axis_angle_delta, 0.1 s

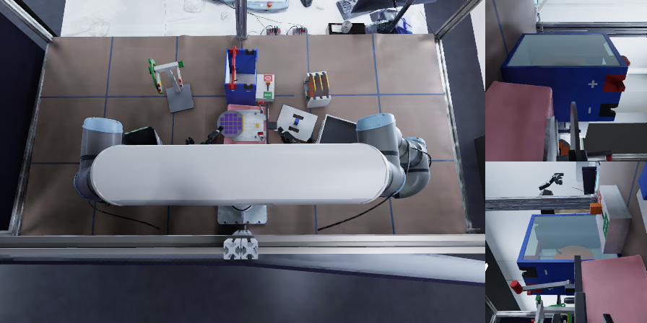R 349 -205 110, 78 63 0, 0 1 -100, 43. L 354 106 139, 79 -61 0, 0 0 100, 5. Camera -141 -15 1607, 21 1 -98, -1 -100 -1

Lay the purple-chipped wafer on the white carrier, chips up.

right position: 0.0 0.0 0.0; rotation: 0.65 0.67 0.37 0.1; gripper: 4.2
left position: 0.0 0.1 -1.0; rotation: 0.65 0.63 0.43 0.1; gripper: 0.0
